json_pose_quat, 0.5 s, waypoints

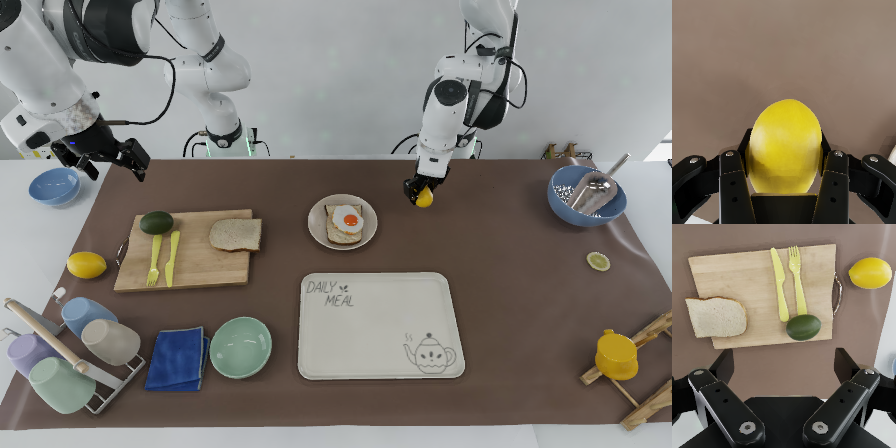R 532 -467 333, -13 -3 -99, -3 -100 4, 88. L 367 208 70, -1 1 -100, 48 -87 -1, 53. Camera 1065 -56 889, -59 2 -80, 2 100 1
{"right": {"position": [0.532, -0.467, 0.333], "rotation": [0.017, 0.998, -0.016, -0.064], "gripper": 0.088}, "left": {"position": [0.367, 0.208, 0.070], "rotation": [0.003, -0.968, -0.250, 0.003], "gripper": 0.053}}

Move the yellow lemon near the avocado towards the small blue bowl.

{"left": {"position": [0.365, 0.206, 0.022], "rotation": [-0.001, -0.965, -0.264, -0.003], "gripper": 0.013}}
